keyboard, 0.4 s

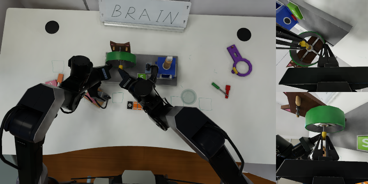R -59 866 225, -57 38 73, 53 85 -3, 14. L -110 899 253, 52 65 56, -80 60 5, 3. Camera 951, 0 99 17, 100 0 0

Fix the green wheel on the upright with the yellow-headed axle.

R> x14 L> r2 w1 x3
